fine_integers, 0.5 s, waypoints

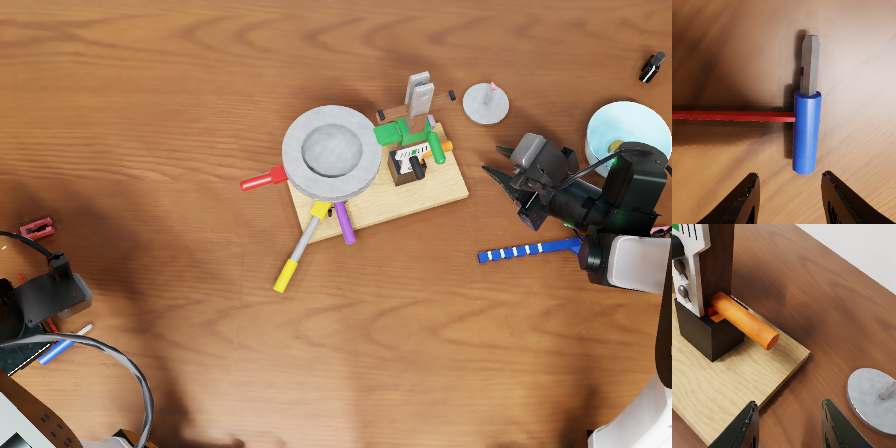R 412 -177 81, 62 71 -33, 78 -57 25, 27. L 172 421 50, -3 -1 -100, -77 -64 3, 29. Camera 35 35 898, 33 1 -94, 1 -100 0
41198,-17661,8147,-19645,-12370,-15770,2701,17169,42100,5001,28211,-13243,-373,2878

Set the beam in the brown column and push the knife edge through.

41182,-17647,8148,-19651,-12359,-15754,2762,16544,41328,2033,27912,-13124,-337,2756
